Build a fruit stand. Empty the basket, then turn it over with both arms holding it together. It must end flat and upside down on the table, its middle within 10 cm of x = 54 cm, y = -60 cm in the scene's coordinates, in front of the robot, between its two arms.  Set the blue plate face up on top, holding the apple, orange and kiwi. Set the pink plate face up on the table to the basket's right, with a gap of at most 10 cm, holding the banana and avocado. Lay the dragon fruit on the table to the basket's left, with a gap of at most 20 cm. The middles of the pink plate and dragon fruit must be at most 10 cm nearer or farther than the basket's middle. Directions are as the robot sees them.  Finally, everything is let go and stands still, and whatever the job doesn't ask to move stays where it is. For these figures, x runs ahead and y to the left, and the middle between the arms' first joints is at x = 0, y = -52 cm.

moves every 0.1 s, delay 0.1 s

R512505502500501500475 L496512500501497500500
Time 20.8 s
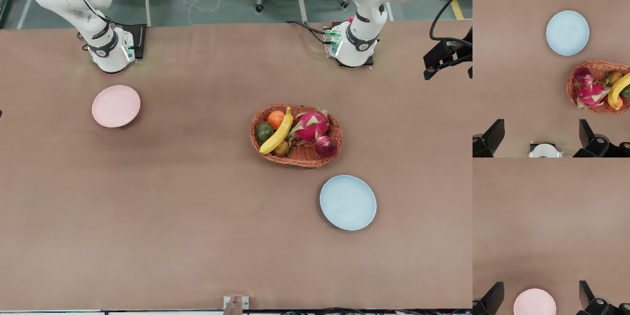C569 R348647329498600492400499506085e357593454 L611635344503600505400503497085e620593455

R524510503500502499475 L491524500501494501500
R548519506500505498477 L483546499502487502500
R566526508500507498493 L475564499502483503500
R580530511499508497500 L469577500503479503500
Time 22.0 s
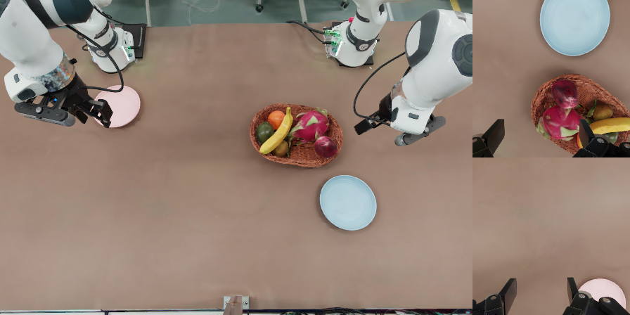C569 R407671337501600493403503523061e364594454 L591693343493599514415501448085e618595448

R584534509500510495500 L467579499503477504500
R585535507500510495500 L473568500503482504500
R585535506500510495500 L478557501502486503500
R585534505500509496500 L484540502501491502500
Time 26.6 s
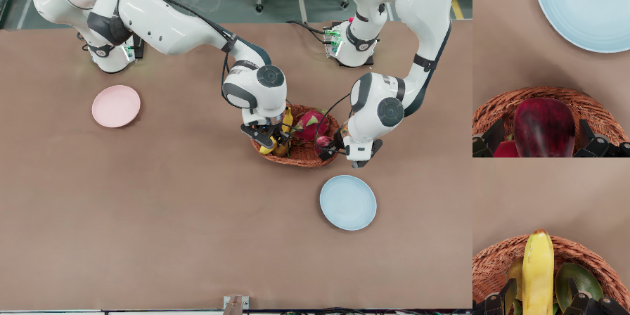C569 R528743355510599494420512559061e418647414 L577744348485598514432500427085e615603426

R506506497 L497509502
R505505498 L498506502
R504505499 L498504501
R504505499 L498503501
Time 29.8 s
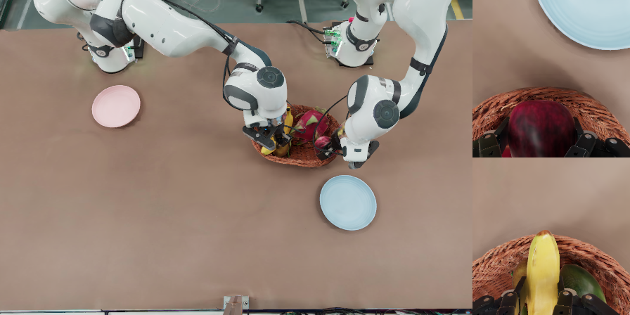C569 R530744353513599492421515559035e419648414 L576747348485598514431500427068e615604425

R497502503
R497502503
R497488503502496500490 L501486500500499499490
R496474504503491499490 L501472499499498498490
R486460507504485497490 L503456490497497494490
R475446511506479496490 L506444482494495491490
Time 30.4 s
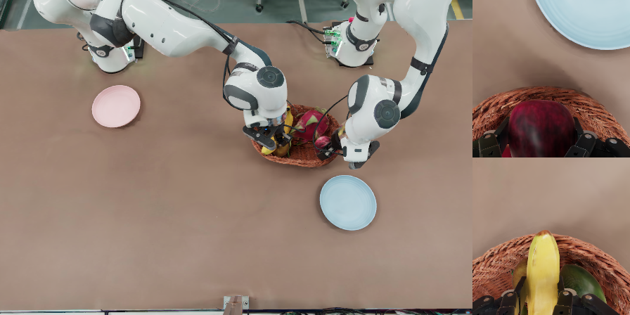C569 R530744354513599492419515557035e418647413 L576745347485598514431500428068e615604425

R448442518506476495490 L510445462491491486490
R425443525506473494490 L512451445488489483490
R404455534505473494490 L513469429487487481490
R390468541504474494490 L513485417486487481490
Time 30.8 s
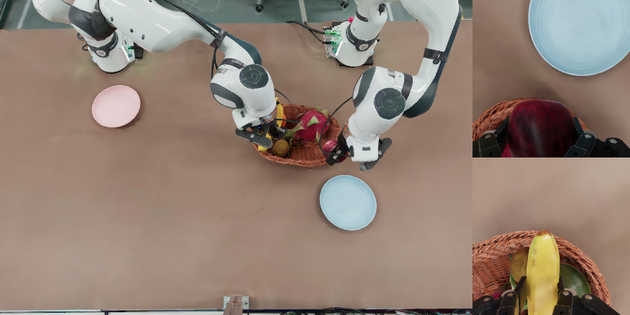C569 R522734356520598502410518540035e407635411 L580729334498600503436501423068e614602429

R384478545503475495490 L511507413487487481490
R384484546501476495490 L510525411488487481490
R386486545500476494490 L506543424490489484490
R389486543499477493490 L502554438492491487490
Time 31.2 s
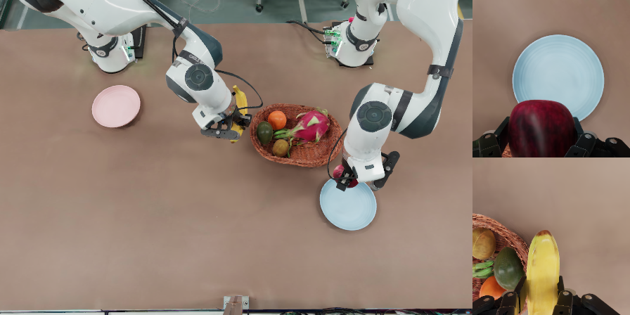C569 R494730366526596514405523518035e386615414 L586728311518598489445501416068e611608419

R390486540497477493490 L499554458494493491490
R391487538496478493490 L497549472495495494490
R392489536495478494490 L496538482495497496490
R392490537494478494490 L496529489495498497490
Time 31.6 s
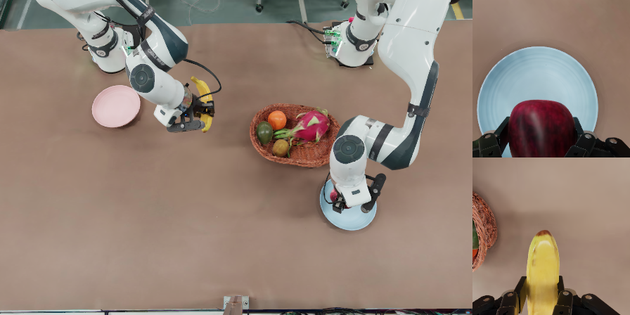C569 R465729376533591524406535499035e372602427 L588745300527595487450503413068e605621406

R394490537494478494490 L496520492496498498490
R397489537494479493490 L496516494496498498490
R399488536494479492490 L496512494496498499490
R402486536495479491490 L496511494496499499490
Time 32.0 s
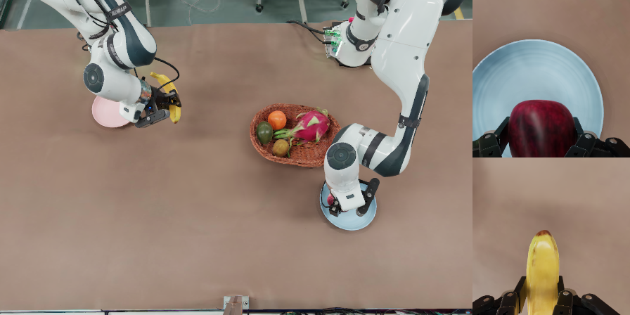C569 R435730386535588531412542479035e370595448 L588752299529595487451502413068e603626403

R405486536496480489490 L496509495496499499490
R409487535496480487490 L496508495497499498490
R412496535496480486490 L496505495497499498490
R414504534496479486490 L496504495497499499490
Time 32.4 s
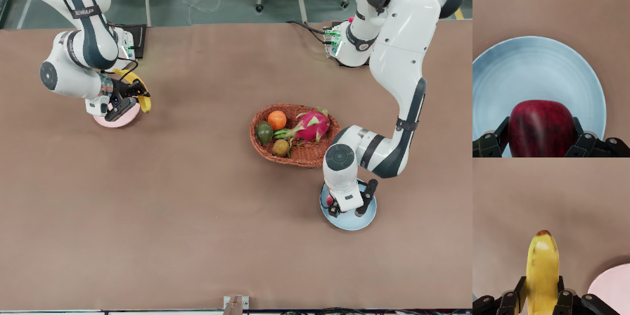C569 R406729395537585537422550463035e370594460 L588755299529595486451502413068e603627402

R430519530497481487490 L496504495497499499490
R446530525497483487490 L496504495497499499490
R468538516498486489490 L496504495497499499490
R483543508499488491490 L496504495497499499490
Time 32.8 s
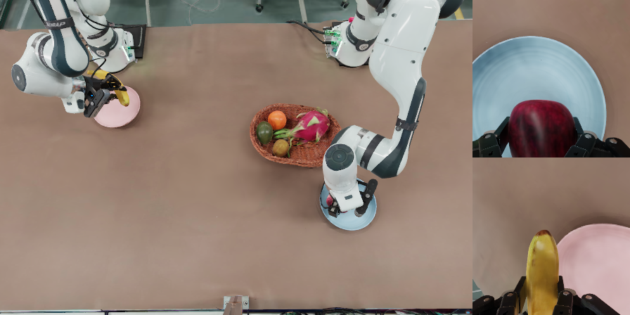C569 R383736403540582541435557450035e366594457 L588755299529595486451502413068e603627402

R494540502500491493490 L496504496497499499490
R499535499500493494490 L496504496
R500527496499494494490 L496503497
R500520493498495495490 L497503497
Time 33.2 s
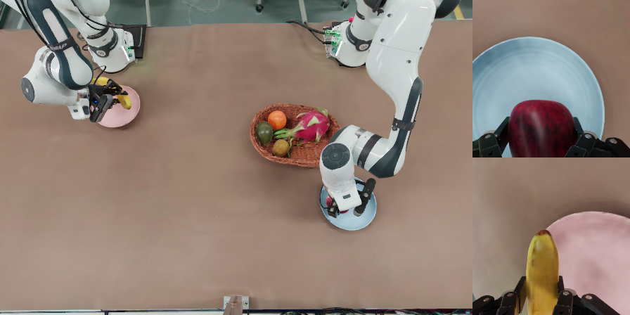C569 R381749406540580544440560447035e359595443 L587755298531594484452501412068e601627402

R499513492498495495490 L497503498
R498510492498496496490 L498503499
R497507492497496496490 L498503499
R497505493497496496490 L498503499
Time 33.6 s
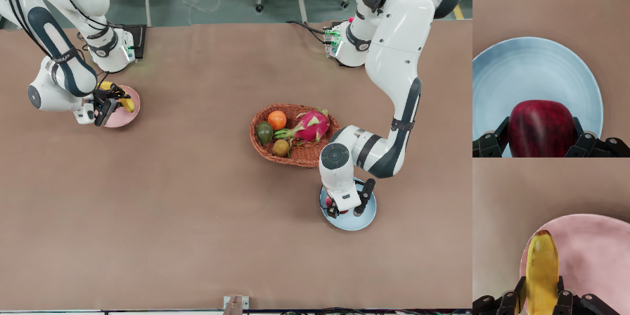C569 R381755406541579546442561446035e356597435 L587755298531594484452500412068e601627402

R497502493497496497490 L498503499
R497500494497496497490 L498503499
R497499493497496497490 L498503499
R497498493497497497490 L498503500
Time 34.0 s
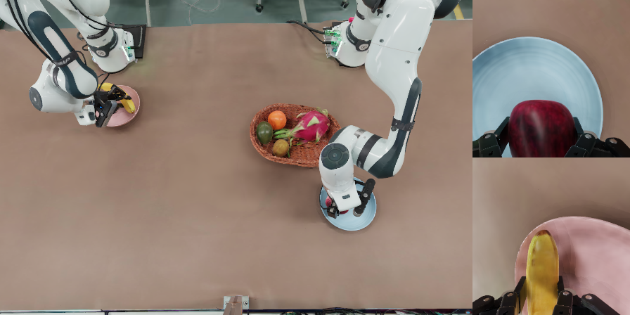C569 R381756406542579546443562446035e355598433 L587755298531594484452500412068e601627402

R497498493497497497490 L498503500
R497498494497497497490 L498503500
R497499495498497498490 L498503500
R498499497 L498503500
L498503500
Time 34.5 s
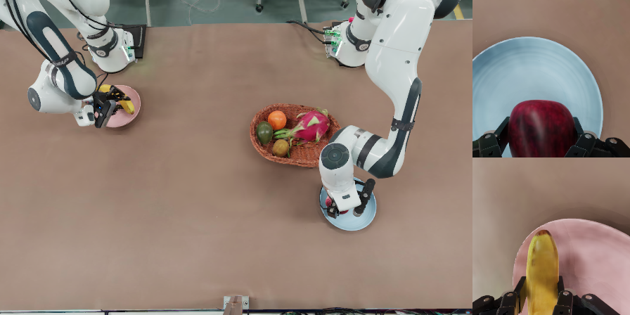C569 R381756405542579545445561443035e355598433 L587755298531594484452500412068e601627402

L498503500
L499503500
R500498501 L499503500
R501498501 L499503500
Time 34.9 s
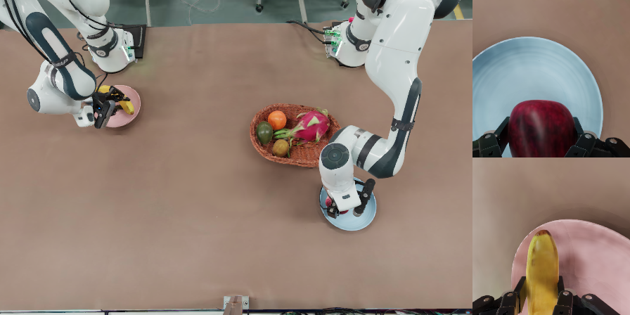C569 R380756404542579545446561443035e354599432 L587755298531594484452500412068e601627402

R501498501 L499503500
R501498501 L499503500
R501498501 L499503500
L499503500
L499503500
L499503500
L499503500
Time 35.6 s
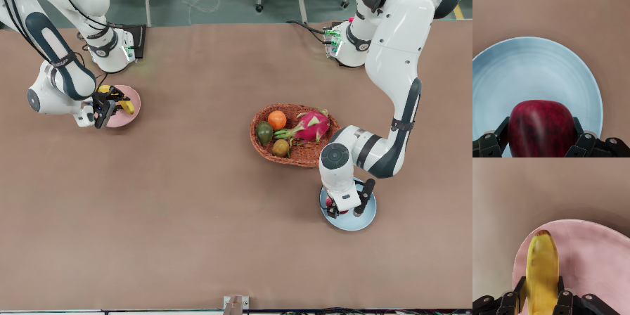C569 R381756404542579545446562443035e354599432 L587755297531594484452500412068e601627402

R500499500500500500524 L499503500500500501515
R500499500500500500524 L499503500500500501515
R500499500500500500524 L499503500500500501515
R500500500499500500516 L500502501501500500508
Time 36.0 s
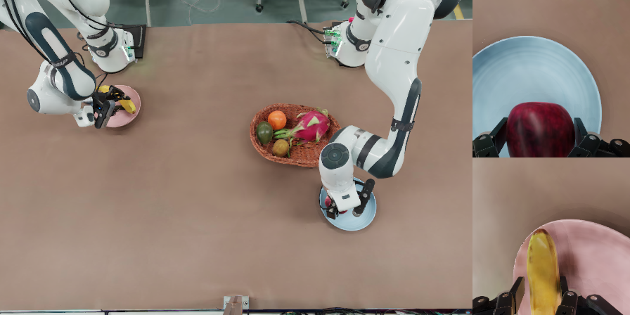C569 R381756404542578546446562443043e354599432 L587755297530594483452500412075e601628402

R494489495 L499484504
R488478489 L495466506
R485457485 L492438509503504499500
R482440483 L491416515506508498500
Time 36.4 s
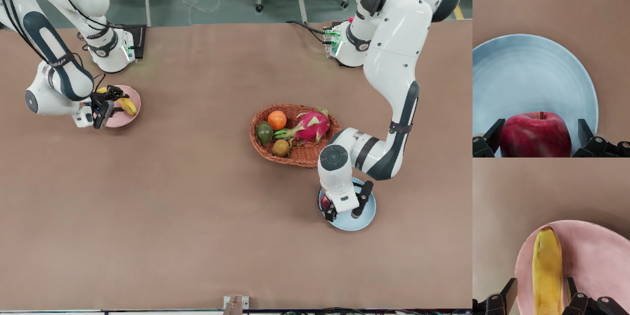C569 R380753403543578546447563443059e355598434 L585755295529594482452498413083e601628402

R490435481499505505500 L492408521509515498500
R500438479499509509500 L494410526512520498500
R516449467500518516500 L492430538516528499489
R530459455502526521500 L488450549519534499489
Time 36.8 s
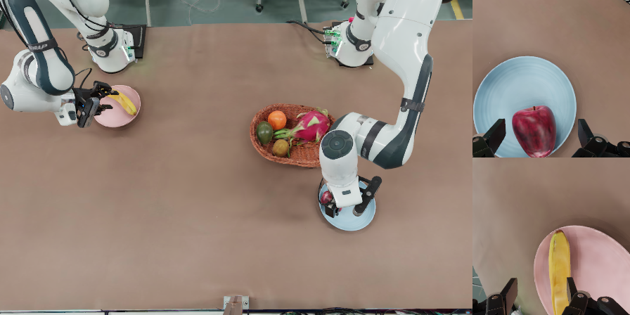C569 R377736396543578545443562447059e359595445 L581732295530594482439504421082e602619409

R537471453502527521500 L482473561521540499490
R540478455502525517500 L478487570522544498500
R529488469500518510500 L476493575522546498500
R518496481499511504500 L476493578522547499500
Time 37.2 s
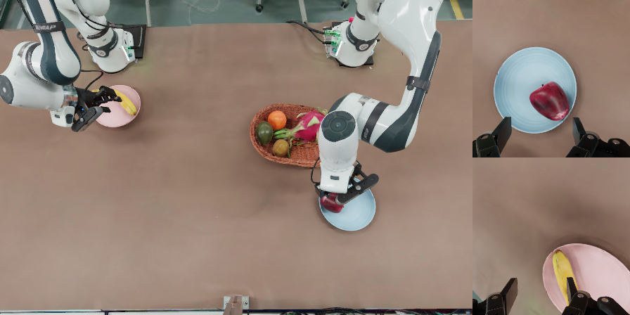C569 R385727384535585538421549464059e364594452 L574724306526596486413517453072e605613415

R510500490498507501500 L478491578521547499500
R507502493498505500500 L480489577521548500500
R507502494498505499500 L481488577520548500500
R507502494498505499500 L482488576519548501500
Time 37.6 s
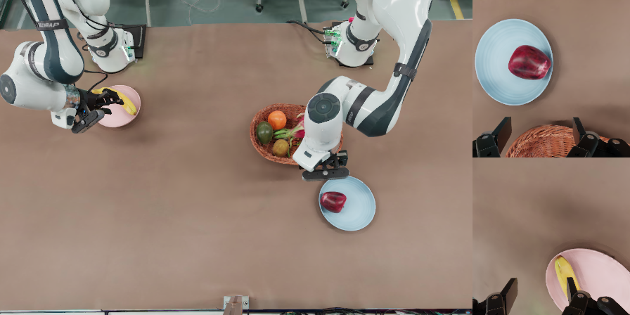C569 R387726382534586537418546468059e364594452 L564725323522597493403522503072e605608421

R506502496498504499500 L482488576518548501500
R505502499 L483489575518549502500
R503502501 L483489575517549502500
R502502502 L484489573517548503500
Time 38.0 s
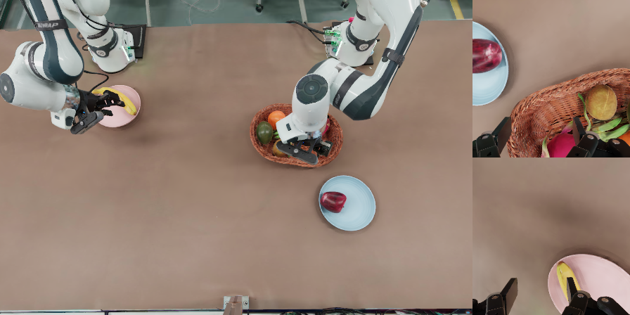C569 R388726380536587534417547470059e365594452 L554725339518598499416516553072e606605427

L489490566515542502500
L493490559513537502500
L499496546509526501500
R499498500 L504501536507518500500
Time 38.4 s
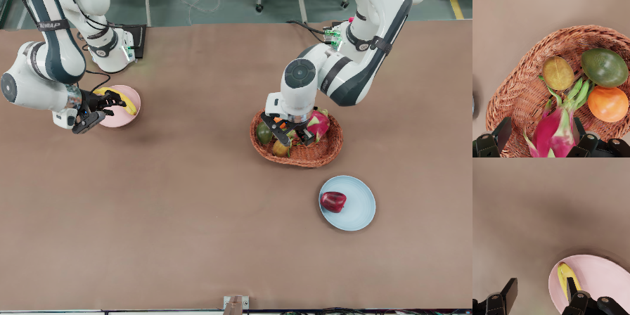C569 R389727381536587534417547470059e365594452 L546724354515599504445505584072e606602431

L509501527505511500500
L510498521504507500500
L509495517503504501500
L507494515502503501500
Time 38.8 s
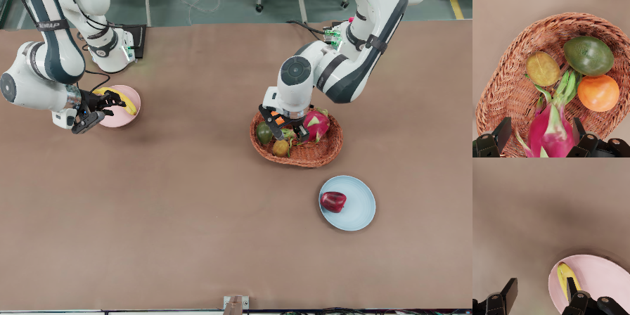C569 R388727381536587534417547470059e364594452 L545726358516598506454502589072e605602432

L507493515502503501500
L507493515502503501500
L507493513
L507493510
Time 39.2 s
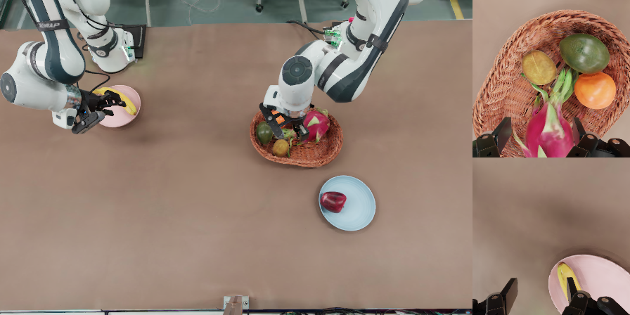C569 R388727381536587534417547470059e365594452 L546726360516598508456500590072e606601433

L505495506
L502497503
hold
L498502499
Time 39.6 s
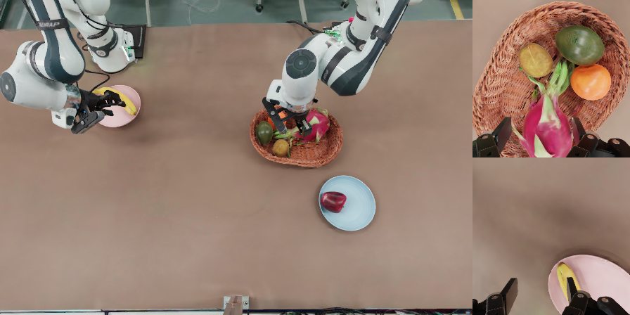C569 R388726380536587534417546470059e365594453 L548724362516598507457500590072e607600436

L498503498
L498503498
L497503498
L497503498
L497503498
L497503498
L497502498
L497501497
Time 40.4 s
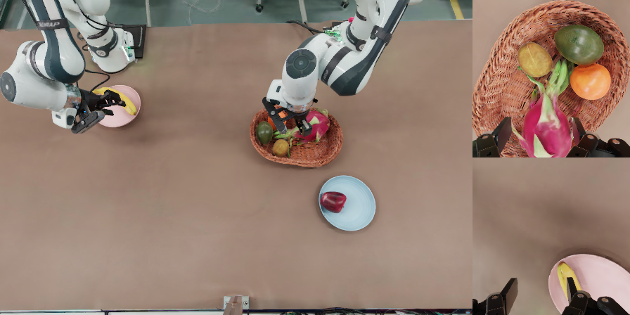C569 R388726381536587534417547470059e365594453 L548724362516598507457500590072e607600436

L498500497
L498499498
hold
hold
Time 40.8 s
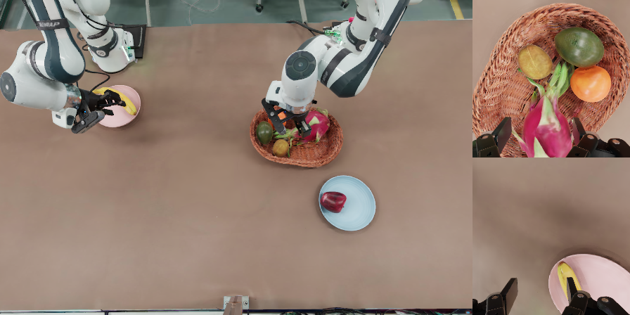C569 R388726381536587534417547470059e365594453 L547725362515599508457500590072e607600435

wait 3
L503512502
L505525503
L508540504
L510551504
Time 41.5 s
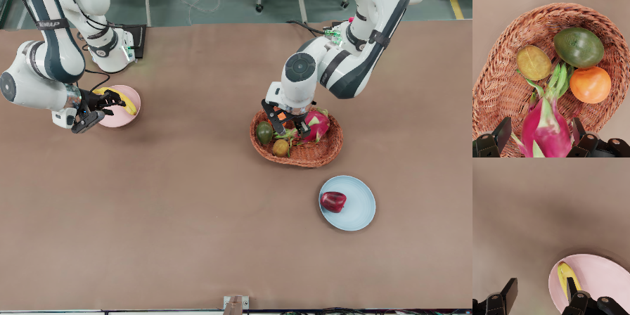C569 R388726381536587534417547470059e365594453 L547727362515599508457499590072e606601434

L512550504
L511545503
L509534502
L508525501498500498500
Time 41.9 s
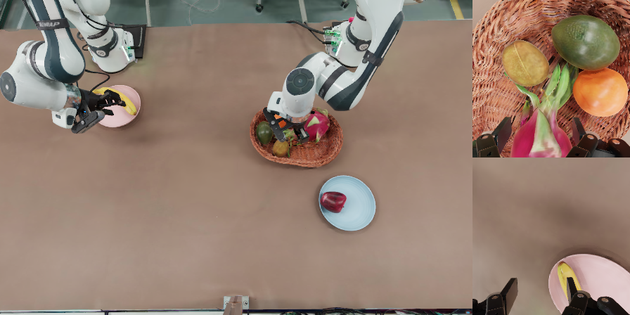C569 R388726381536587534417547470059e365594453 L549742364514598510457497590072e605604428

L507517500497500498500
L506513500497500498500
L505508500497500498500
L504505500497500498500
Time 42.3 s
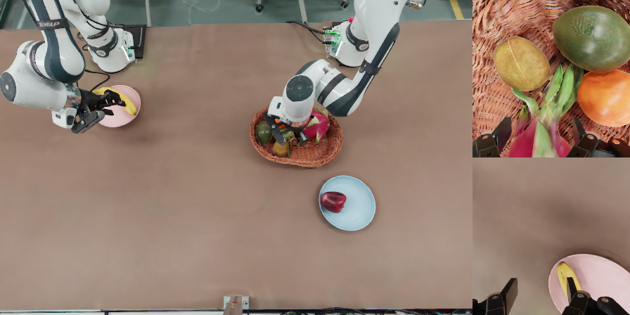C569 R388726381536587534417547470059e365594453 L550747364514598511457496590072e605606424

L504503500496500498500
L504502499496500498500
L504502499496500498500
L504502500497500499500
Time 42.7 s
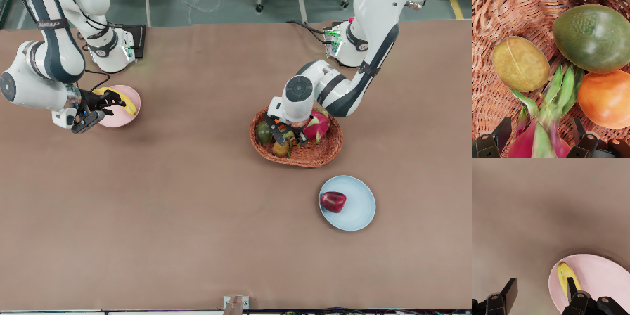C569 R388726381536587534417547470059e365594453 L550748364515598510457497590072e605606424

L504501501
L503500501
L503499500
L502497500
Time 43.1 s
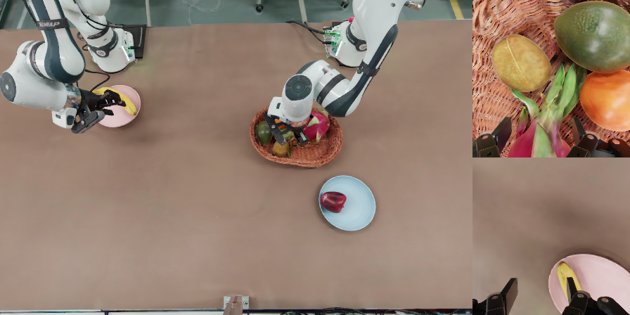C569 R388726381536587534417547470059e365594453 L550749364515598509457499590072e604606424

L502497500
L501497500
L501497500
L501497501
L501498501
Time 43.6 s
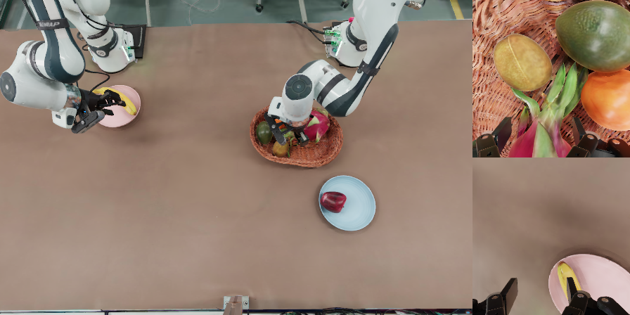C569 R388726381536587534417547470059e365594453 L551748364516598508457499590072e605606424

hold
hold
hold
hold
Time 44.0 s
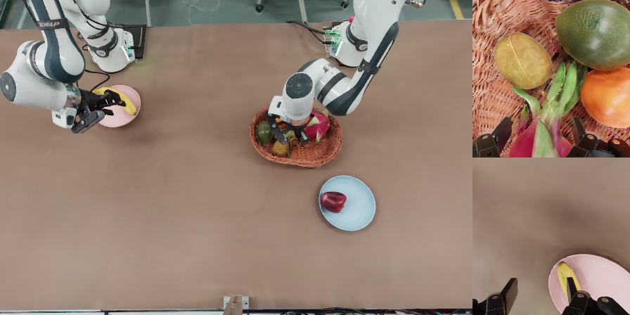C569 R388726381536587534417547470059e365594453 L551748364516598508457500590072e605606425

hold
L499501500500500500460
L499500500500500500460
L499500500500500500460
L500500500500500500460
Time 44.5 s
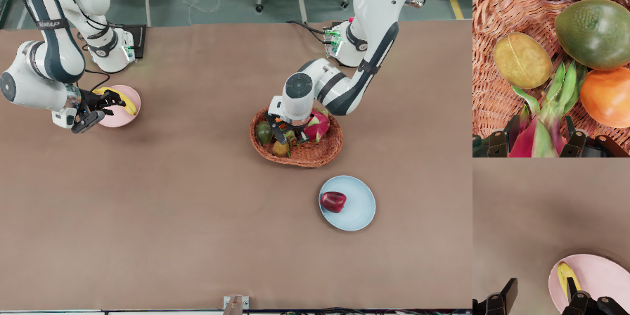C569 R388726381536587534417547470059e365594453 L551748364516598508457500590048e605606425

L500500500500500500460
L500501500500500500460
L500501500500500500460
L500501500500500500460
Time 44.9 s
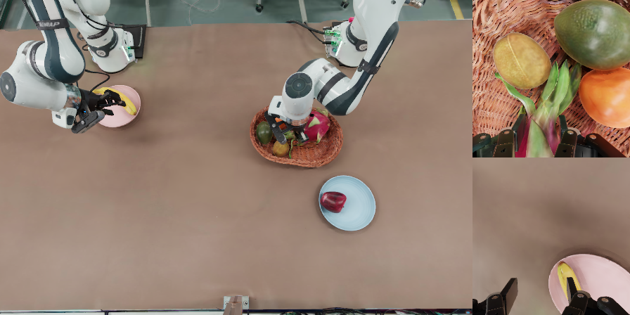C569 R388726381536587534417547470059e365594453 L551748364516598508457500590040e605606425

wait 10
L500487500
L500473499500502500490
L497452493500505500490
L494434487501508500490
L486430470501512500490
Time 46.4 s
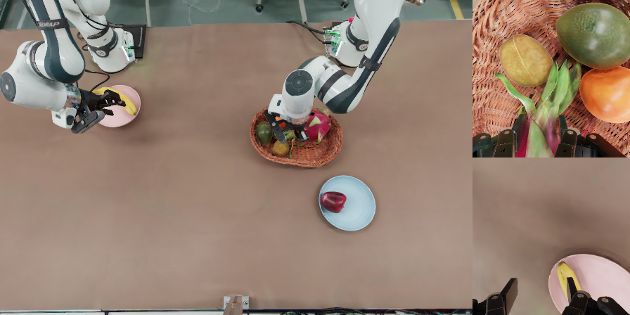C569 R388726381536587534417547470059e365594453 L551743363516598506459501591040e605605427

L479435457502514501490
L471454443503516501490
L465473434505517501490
L461492427506518501490
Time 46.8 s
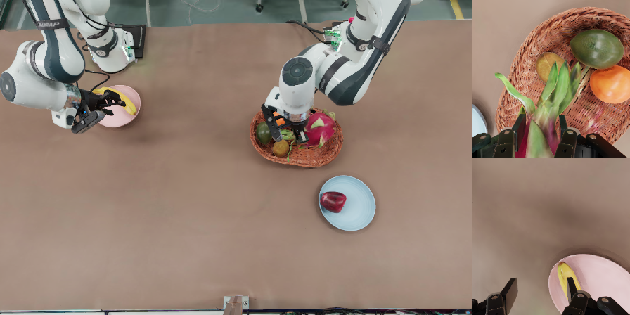C569 R388726381536587534417547470059e365594453 L546724350518598500471505596040e605603429

L458506422506518501490
L456519420506518500490
L457526420505518500490
L462535428505516500490
